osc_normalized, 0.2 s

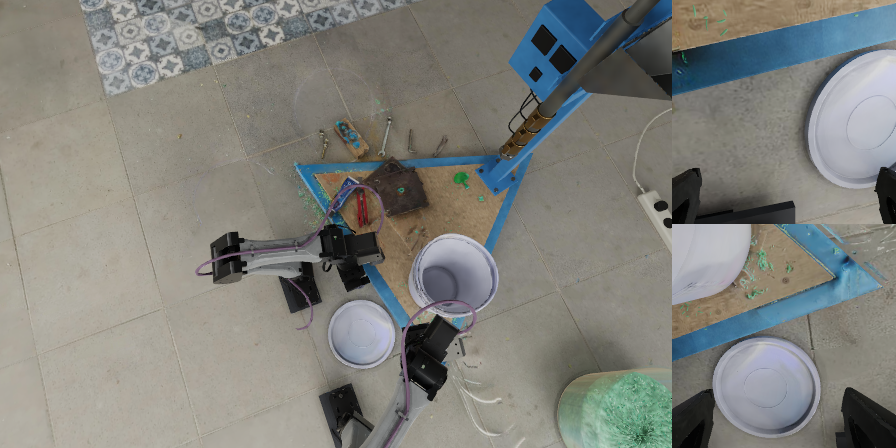R 237 -81 205, 23 8 -97, -14 -98 -12, 66. L 156 164 111, 18 -25 -95, -1 -97 25, 89. Camera 42 10 1262, 10 26 -96, 94 -35 0

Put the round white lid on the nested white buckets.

[-0.212, -0.028, -0.312, 0.062, -0.021, 0.063, -0.90, -0.096, -0.174, -0.152, 0.005, -0.011, -0.009, -0.99]
